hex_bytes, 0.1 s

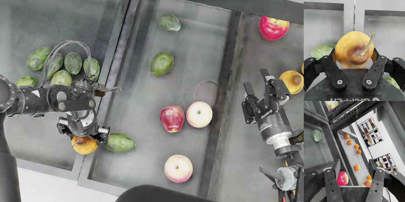R 263 989 355, -23 16 96, 46 -85 25, 61. L -190 1173 236, -8 98 -17, -98 -4 20, 72. Camera 1297, 0 96 29, 100 0 0

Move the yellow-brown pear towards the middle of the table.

8347957CE8687FA72650881B7907FB8288007214AE
